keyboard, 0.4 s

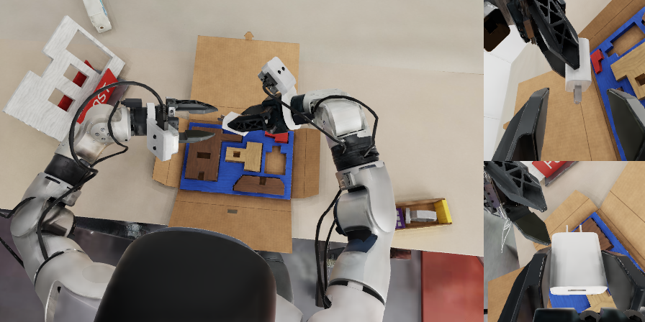R -5 577 254, -87 49 6, 39 61 69, 40. L -57 567 246, 94 30 13, -16 77 -62, 45. Camera 684, 0 96 29, 100 0 0

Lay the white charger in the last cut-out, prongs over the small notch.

R> x10 L> a6 r2 s1 z21
